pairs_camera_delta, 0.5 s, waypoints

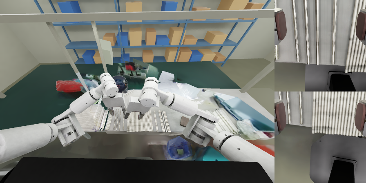R -39 217 796, -24 58 78, 97 15 18, 101. L -171 207 882, 2 64 77, 100 -2 0, 102. Base. Camera 886, -1 -69 -73

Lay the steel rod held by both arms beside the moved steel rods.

R: rotation rx=+0.0 ry=+0.0 rz=+0.0 | L: position x=-6 y=-20 z=-16 rotation rx=+1.8 ry=+0.1 rz=+0.0 grip=-1 | base forward=+0 left=+0 turn_left=+0.0
